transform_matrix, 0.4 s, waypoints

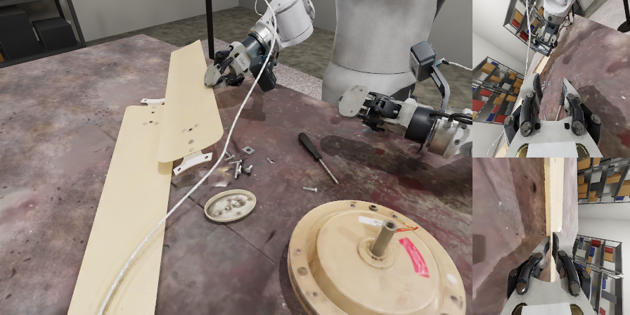R 437 -144 76, 87 -17 -46, 40 -29 87, 3. L 331 135 105, 17 -98 -4, -71 -9 -70, 38. Camera 806 355 384, -51 -57 -65, -74 67 0
right matrix: 0.287 0.400 0.871 0.437 0.940 -0.295 -0.174 -0.144 0.187 0.868 -0.460 0.076; gripper: 0.003
left matrix: -0.686 -0.708 0.170 0.331 -0.149 -0.092 -0.985 0.135 0.713 -0.700 -0.042 0.105; gripper: 0.038

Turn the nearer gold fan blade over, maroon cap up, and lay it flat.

right matrix: -0.080 0.606 0.792 0.398 0.968 -0.143 0.208 -0.196 0.239 0.783 -0.575 0.094; gripper: 0.000
left matrix: -0.685 -0.708 0.170 0.338 -0.149 -0.092 -0.984 0.091 0.713 -0.700 -0.042 0.095
